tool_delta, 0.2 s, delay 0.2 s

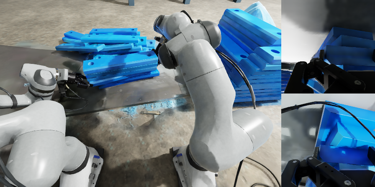R 97 583 796, -46 84 -29, 53 0 -85, 88. L -348 581 589, 63 64 43, -57 1 82, 88. Camera 658, 0 77 64, 100 -1 0

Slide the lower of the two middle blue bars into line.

R509521496503492504500 L475518524506500505500
